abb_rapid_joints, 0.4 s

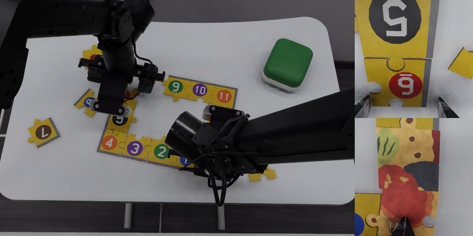R joints 57 111 47 -17 17 65, 213 -72 14, 29 -3 -96, -20 -98 -2, 0. L joints -27 133 89 -43 -3 165, 385 111 13, 3 1 -100, 20 98 1, 62. Camera -12 10 711, 42 -2 -91, 0 -100 2
T_ROB_R: MoveAbsJ [56.6,111.2,47.3,-17.5,16.8,65.5], vmax, fine, tool0;
T_ROB_R: g_MoveTo 0.0;
T_ROB_L: MoveAbsJ [-26.8,133.2,89.5,-42.9,-2.6,164.6], vmax, fine, tool0;
T_ROB_L: g_MoveTo 62.3;

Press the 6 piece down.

T_ROB_R: MoveAbsJ [56.1,112.1,46.3,-17.1,15.5,65.7], vmax, fine, tool0;
T_ROB_L: MoveAbsJ [-27.3,131.0,88.9,-44.2,-2.1,164.4], vmax, fine, tool0;
T_ROB_L: g_MoveTo 63.8;
